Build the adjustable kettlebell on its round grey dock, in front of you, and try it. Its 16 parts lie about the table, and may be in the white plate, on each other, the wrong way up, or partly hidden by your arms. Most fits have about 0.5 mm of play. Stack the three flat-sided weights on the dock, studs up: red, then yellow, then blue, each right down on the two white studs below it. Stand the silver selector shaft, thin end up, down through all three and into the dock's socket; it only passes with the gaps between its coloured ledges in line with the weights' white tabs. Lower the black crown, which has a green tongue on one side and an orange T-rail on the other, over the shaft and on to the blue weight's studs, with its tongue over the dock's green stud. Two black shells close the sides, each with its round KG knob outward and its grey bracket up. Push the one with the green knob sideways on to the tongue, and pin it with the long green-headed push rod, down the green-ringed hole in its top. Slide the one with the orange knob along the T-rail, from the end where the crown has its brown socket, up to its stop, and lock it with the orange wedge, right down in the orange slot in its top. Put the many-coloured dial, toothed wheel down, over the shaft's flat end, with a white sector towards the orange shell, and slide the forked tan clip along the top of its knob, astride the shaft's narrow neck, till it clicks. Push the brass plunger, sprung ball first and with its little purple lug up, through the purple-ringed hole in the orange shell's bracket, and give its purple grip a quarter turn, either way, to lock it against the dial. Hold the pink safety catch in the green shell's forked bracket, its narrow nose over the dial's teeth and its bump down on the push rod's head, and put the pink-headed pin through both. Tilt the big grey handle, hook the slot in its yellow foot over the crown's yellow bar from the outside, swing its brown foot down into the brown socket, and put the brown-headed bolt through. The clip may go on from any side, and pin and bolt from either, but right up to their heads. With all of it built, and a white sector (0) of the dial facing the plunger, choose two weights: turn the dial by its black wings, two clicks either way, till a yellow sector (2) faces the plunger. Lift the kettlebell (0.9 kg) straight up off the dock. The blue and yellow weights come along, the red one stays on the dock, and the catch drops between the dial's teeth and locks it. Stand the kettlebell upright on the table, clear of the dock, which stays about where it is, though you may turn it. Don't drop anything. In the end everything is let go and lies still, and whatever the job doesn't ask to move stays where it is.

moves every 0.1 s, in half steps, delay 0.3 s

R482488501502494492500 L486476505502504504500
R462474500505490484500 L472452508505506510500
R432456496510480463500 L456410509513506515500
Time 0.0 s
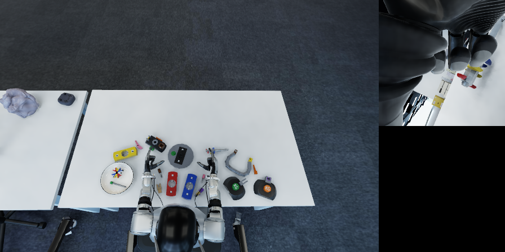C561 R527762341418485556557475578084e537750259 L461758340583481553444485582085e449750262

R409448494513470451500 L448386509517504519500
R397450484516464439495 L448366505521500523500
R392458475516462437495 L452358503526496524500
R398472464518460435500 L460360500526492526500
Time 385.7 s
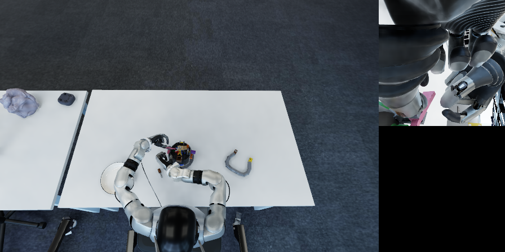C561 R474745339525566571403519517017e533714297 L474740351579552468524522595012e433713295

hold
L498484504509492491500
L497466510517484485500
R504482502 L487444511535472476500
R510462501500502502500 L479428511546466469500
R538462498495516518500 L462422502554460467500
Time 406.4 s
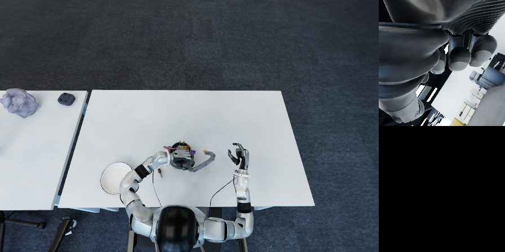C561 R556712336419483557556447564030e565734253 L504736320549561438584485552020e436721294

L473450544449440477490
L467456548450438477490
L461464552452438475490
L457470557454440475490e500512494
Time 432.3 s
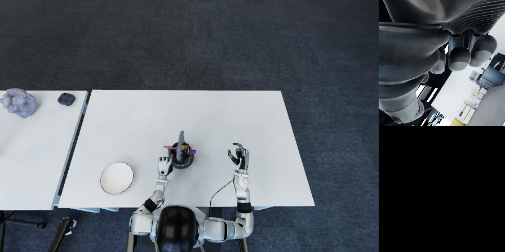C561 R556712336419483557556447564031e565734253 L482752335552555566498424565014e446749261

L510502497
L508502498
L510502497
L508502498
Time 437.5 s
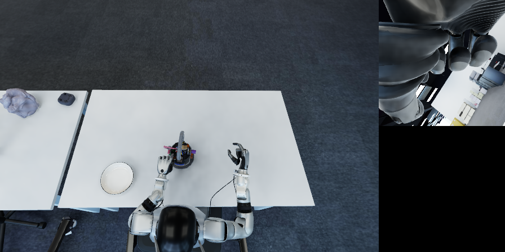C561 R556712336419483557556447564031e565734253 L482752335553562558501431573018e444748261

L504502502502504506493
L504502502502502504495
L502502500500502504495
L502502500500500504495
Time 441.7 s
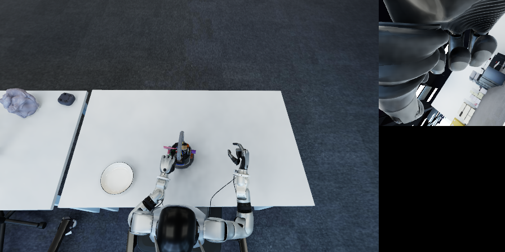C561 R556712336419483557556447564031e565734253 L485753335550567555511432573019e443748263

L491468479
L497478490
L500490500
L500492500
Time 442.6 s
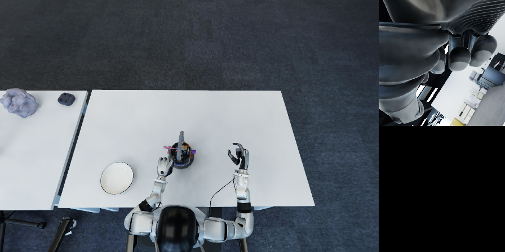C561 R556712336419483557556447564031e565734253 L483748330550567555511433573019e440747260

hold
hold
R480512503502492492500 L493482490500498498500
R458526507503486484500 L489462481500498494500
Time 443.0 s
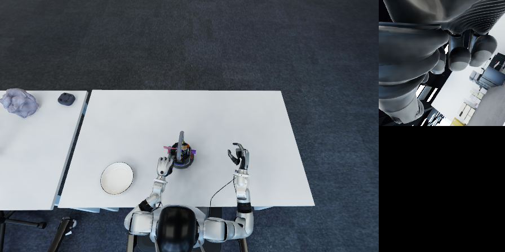C561 R556712336419483557556447564031e565734254 L483747330550566555510432573020e440747260

R425548513504478470487 L474440500503498476500
R403564516504474462487 L459430523505498458500
R385572517499474456485 L436420538502500440500
R377574516497476456490 L418404543504502430500
R369570514495476458488 L404396540506506428500
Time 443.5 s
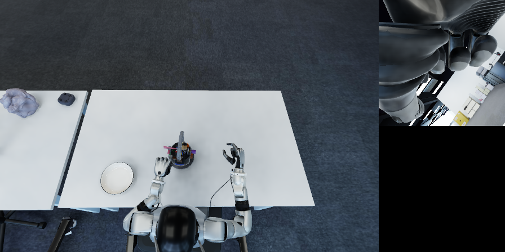C561 R547716338413491549544440567025e564735256 L480740329554562557504430572020e438746259

R369568514494478460492 L396396536505508426500
R370560512492478464500 L394410533506510432500
R372554508490476469500 L398420530504514436500
R384544505491476477500 L414440527505514448500
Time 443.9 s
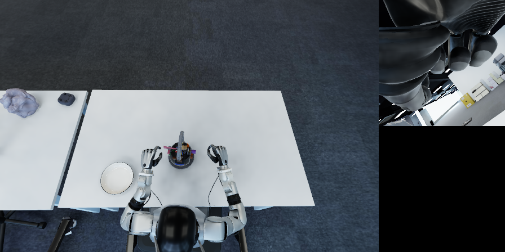C561 R525727341407513535517433572000e559737263 L465725336574536558477433571020e435744261

R398540504493476480500 L429452522505512456500
R428542502495486486500 L459472513502508474500
R448544501498492492500 L478484505501504488500
R472530498 L494490500
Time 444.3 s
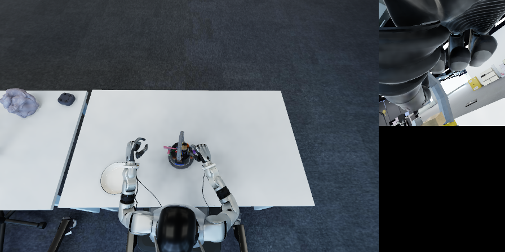C561 R504734343407529520496435575000e553739271 L449714342584506553459443572020e433742265

R484512499 L498490500
R490500499 L498490500
R492498498 L498490500
R492496498 L498494500
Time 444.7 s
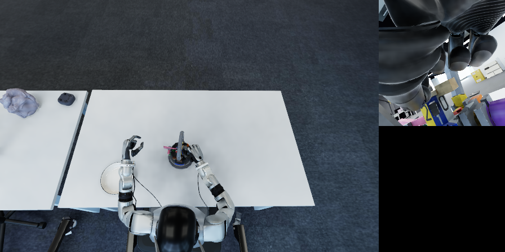C561 R496741343407534515489437577000e548740275 L445712343586500552456447572020e432741267

R490496497 L498496502
R494496498 L500498502
R496498498
R498498498
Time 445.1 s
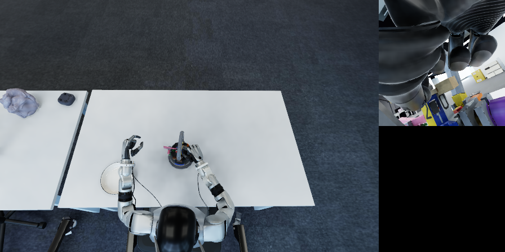C561 R496741343407534515489437577000e548740275 L445711343586499551456446572020e432741267

hold
hold
hold
hold
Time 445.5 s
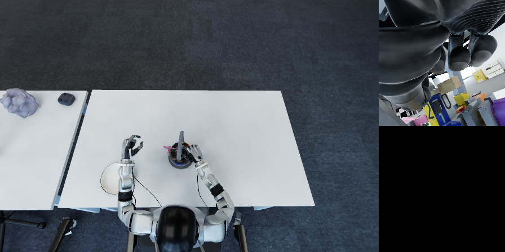C561 R495741343407534514488436576000e548740275 L445711343586499551456446572020e432741267

R496508502
R492516502
R496520504
R502518506
R510512507
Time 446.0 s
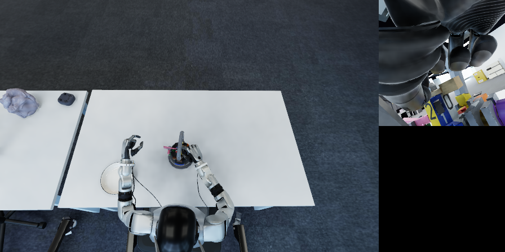C561 R495741343407534514489436576000e548740275 L445711343586499551456446572020e432741267

R517506511
R521506515
R523506521496504500500
R526504524496506500500
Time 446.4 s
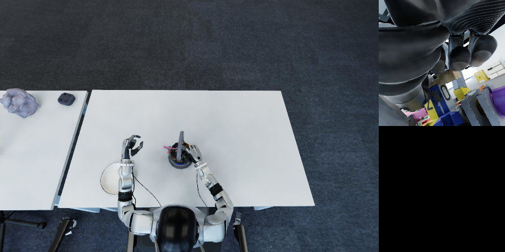C561 R494743343407534513487435575000e547740276 L445711343586499551456446572020e432741267

R524504525496506500500
R522502527496506500500
R522502531496508500500
R513502519
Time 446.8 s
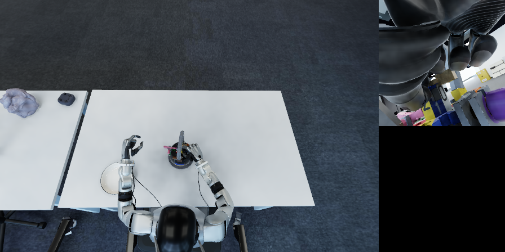C561 R495743345407534511486435575000e547739277 L445711343586499551456446572020e432741267

R507500518
R507500520
R507500520
R507502518
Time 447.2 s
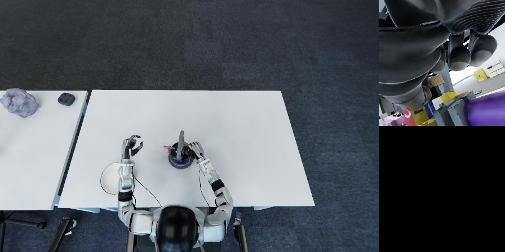C561 R498744348407535513487436576000e547737279 L445711343586499551456446572020e432741267

R505502520
R505500516
R502498508
R502498504
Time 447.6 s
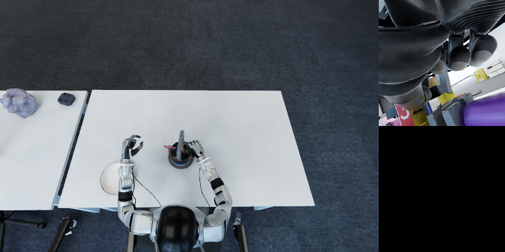C561 R498744351407535513487437576000e545736281 L445711343586499551456446572020e432741267

R502498504
R502498504
R502498504
R502498502
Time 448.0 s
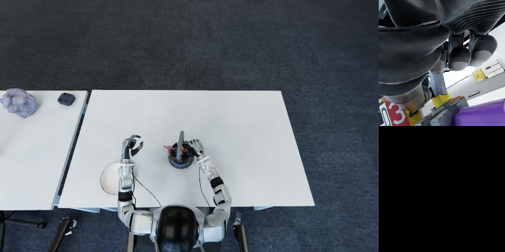C561 R498744352407535514488437576000e545736282 L445711343586499551456446572020e432741267

hold
hold
R508494496
R513490489
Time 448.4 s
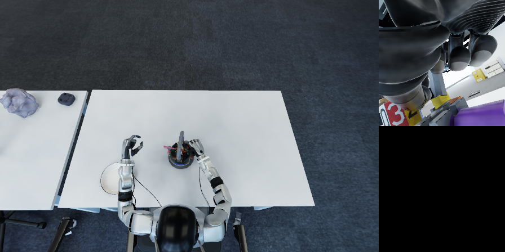C561 R498744352407535514488437577000e545736282 L445711343586499551456446572020e432741267

R525478478
R532470474
R523474481
R505486490
R500498496
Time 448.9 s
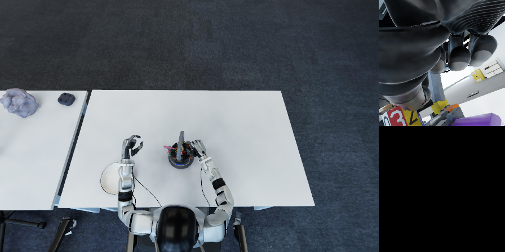C561 R501742350407535515488437577000e548736280 L445711343586499551456446572020e432741267

R504502500
R504504498
R504504498
hold
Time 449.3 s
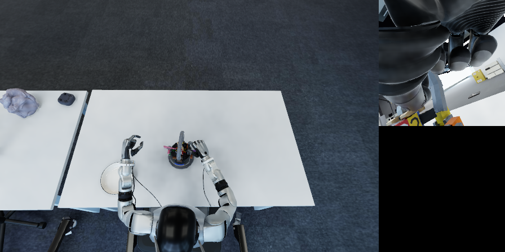C561 R503739349407534514488436576000e550736278 L445711343586499551456446572020e432741267

hold
hold
hold
R508496500507494490514
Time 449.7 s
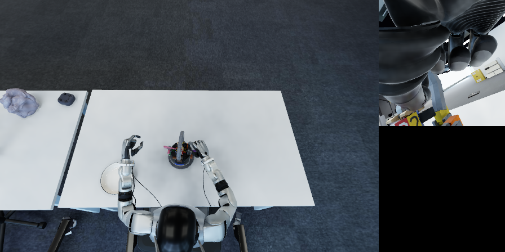C561 R503739348407534514489437577000e551736278 L445711343586499551456446572020e432741267

R514494497513490481506
R522486497520482465500
R524480495525476454506
R524470499527472444515
R520466499522470439510
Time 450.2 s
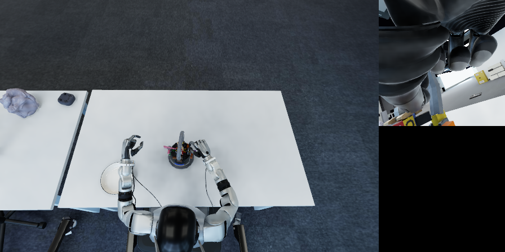C561 R506738348409540513482434573005e553733279 L445711343586499551456446572020e432741267

R512460503520470435514
R508460504518470435511
R498460506516470433515
R492460506516472433512
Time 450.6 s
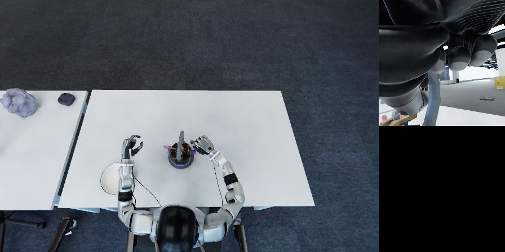C561 R509731348426566507448435556015e557723283 L445711343586499551456446572020e432741267

R480462505518476433507
R470464502520478433500
R458470501524484436500
R450472499528488440500
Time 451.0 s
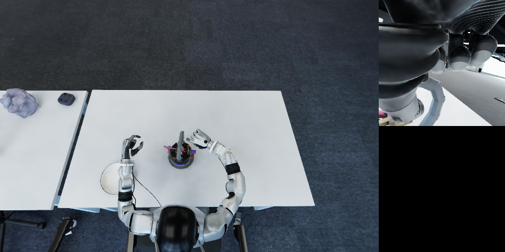C561 R507721349457590506416458535031e554709290 L445711343586499551456446572020e432741267

R454484499529494450500
R458488501527496458500
R474510504519500477500
R484526505509502489500
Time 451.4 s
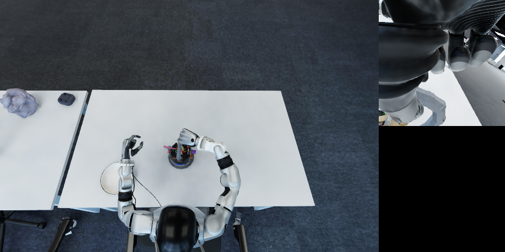C561 R498716348492598517402489518032e547699295 L445711343586499551456446572020e432741267

R496520506504504498500
R500506506
R502496506
R502496506
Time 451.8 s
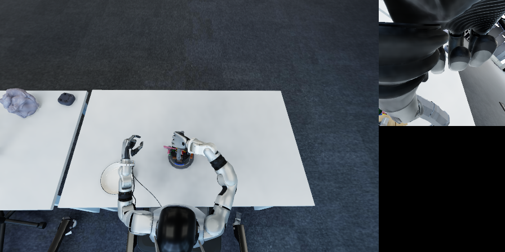C561 R492718347505596526401501515032e544699296 L445711343586499551456446572020e432741267

R502496506
R502496508
R502498506
R502498504
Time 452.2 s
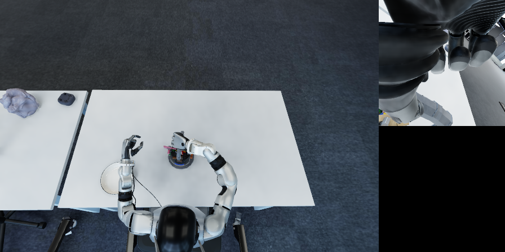C561 R492719347506596527401502515032e544699296 L445711343586499551456446572020e432741267

R500496502
hold
hold
hold
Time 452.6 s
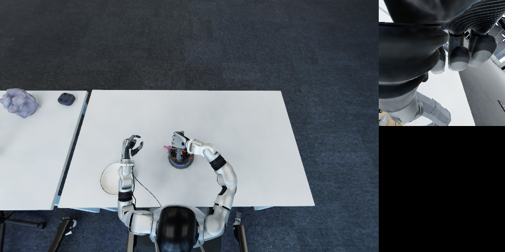C561 R493719347506596527401501517032e544699296 L445711343586499551456446572020e432741267

hold
R500508500
R500518498502500502500
R500524498
R500526498
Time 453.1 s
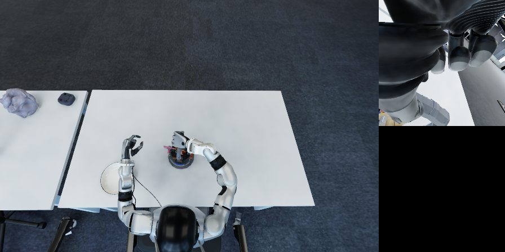C561 R493719348506596527401501517032e544699296 L445711343586499551456446572020e432741267

R498520500500502500489
R496516500500502500489
R498512500500502500473
R498508498500500500477
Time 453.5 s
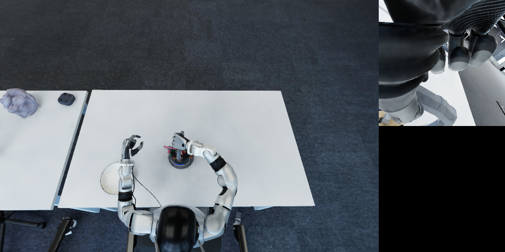C561 R492722347505596528401500517031e545702296 L445711343586499551456446572020e432741267

R500506498500500500486
R500506498498500500486
R502506500498500500486
R502498498
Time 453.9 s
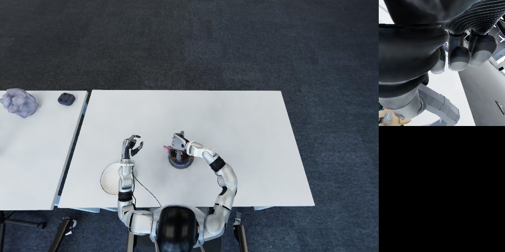C561 R492723348505596529401500517019e545702296 L445711343586499551456446572020e432741267

R500490498
R500482498
R500474498
R500468498
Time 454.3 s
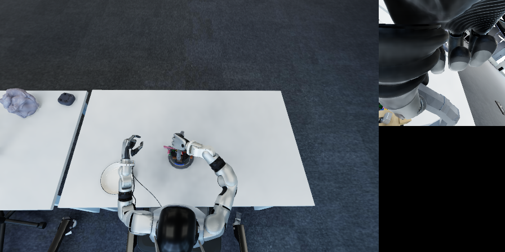C561 R492723348505596529401500517019e545702296 L445711343586499551456446572020e432741267

R498462500
R496452500
R496444502
R496432502504502506490
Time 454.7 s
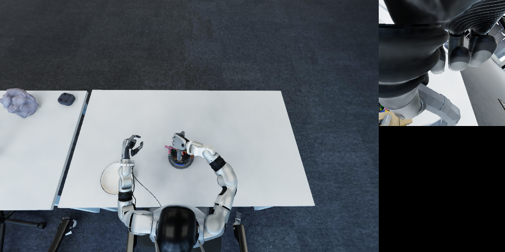C561 R493722347507596526402502517019e544701296 L445711343586499551456446572020e432741267

R496422502506500506490
R496434504506502508490
R496452504506502508490
R494464504507500510490
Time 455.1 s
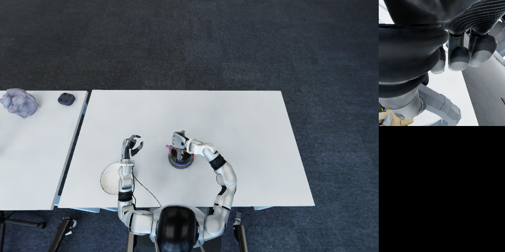C561 R493718347509597524401505517019e543698296 L445711343586499551456446572020e432741267

R492466502508500507490
R492464502508500507490
R492464502508500507490
R494470504506502508490
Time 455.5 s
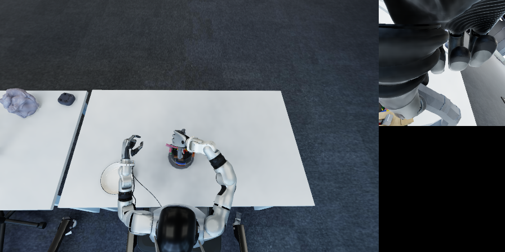C561 R493715347509597524402505517019e542695296 L445711343586499551456446572020e432741267

R494478504504500508490
R496488502
R498494500
hold
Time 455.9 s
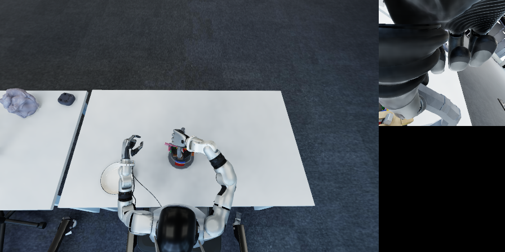C561 R493712347508596527402503517019e542694296 L445711343586499551456446572020e432741267

hold
hold
hold
R514500493
